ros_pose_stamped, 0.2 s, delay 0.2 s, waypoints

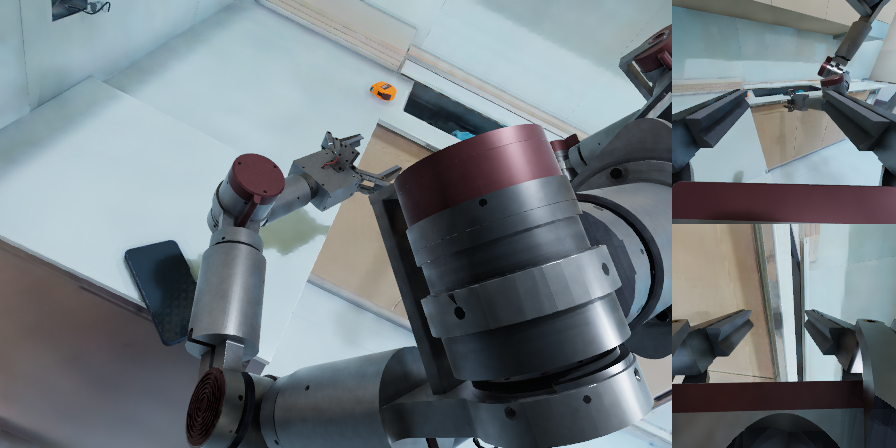R 317 -512 -24, 49 -83 -26, 3 -28 96, 61. L 318 -28 156, 0 -100 -2, -100 0 2, 81. Camera 42 669 621, 28 -69 -66, -70 -62 35
right_pose: {position: {x: 0.3175, y: -0.5116, z: -0.0244}, orientation: {x: 0.776, y: 0.166, z: 0.194, w: 0.577}}
right_gripper: {position: 0.0612}
left_pose: {position: {x: 0.3176, y: -0.0279, z: 0.1561}, orientation: {x: 0.510, y: -0.502, z: 0.489, w: 0.499}}
left_gripper: {position: 0.0814}

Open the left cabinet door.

right_pose: {position: {x: 0.3019, y: -0.5208, z: -0.0273}, orientation: {x: 0.679, y: 0.231, z: 0.234, w: 0.657}}
right_gripper: {position: 0.0600}
left_pose: {position: {x: 0.3184, y: -0.0274, z: 0.1554}, orientation: {x: 0.513, y: -0.505, z: 0.486, w: 0.495}}
left_gripper: {position: 0.0826}
